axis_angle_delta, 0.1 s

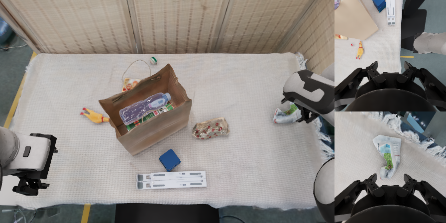R 567 -509 89, 0 1 -100, -87 -50 -1, 85. L 280 320 291, -4 -1 -100, -100 -2 4, 85. Camera 216 -14 871, 39 2 -92, 4 -100 -1

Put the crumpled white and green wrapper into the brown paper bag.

right position: 1.0 0.4 -3.5; rotation: -0.32 0.13 -0.94 1.7; gripper: 8.5
